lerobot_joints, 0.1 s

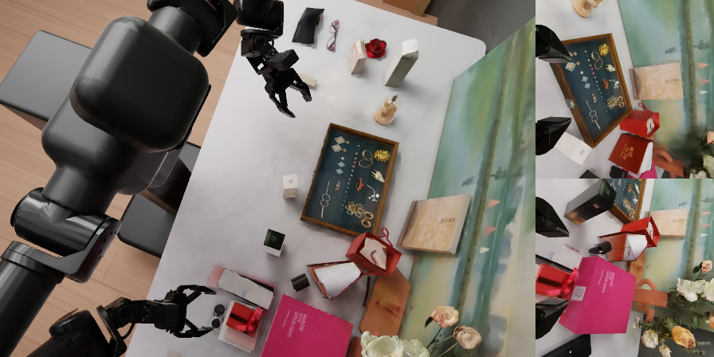R joints 11 -104 73 -135 -48 -36 -35, 244 -301 259, 78 29 -56, 35 -94 0, 74. L joints 46 113 -46 -133 50 -47 44, 245 299 258, 78 -29 -56, -34 -94 0, 64. Camera 341 -170 1198, -10 24 -96, 92 39 0
{"right_j1.pos": 11.1, "right_j2.pos": -104.1, "right_j3.pos": 72.9, "right_j4.pos": -135.1, "right_j5.pos": -48.4, "right_j6.pos": -35.8, "right_j7.pos": -35.3, "right_grip.pos": 69, "left_j1.pos": 45.6, "left_j2.pos": 112.6, "left_j3.pos": -46.1, "left_j4.pos": -133.4, "left_j5.pos": 49.7, "left_j6.pos": -47.5, "left_j7.pos": 44.2, "left_grip.pos": 60}

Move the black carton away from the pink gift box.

{"right_j1.pos": 11.2, "right_j2.pos": -104.1, "right_j3.pos": 72.8, "right_j4.pos": -135.1, "right_j5.pos": -48.4, "right_j6.pos": -35.7, "right_j7.pos": -35.3, "right_grip.pos": 69, "left_j1.pos": 45.6, "left_j2.pos": 114.6, "left_j3.pos": -40.7, "left_j4.pos": -138.4, "left_j5.pos": 58.8, "left_j6.pos": -43.2, "left_j7.pos": 40.9, "left_grip.pos": 60}
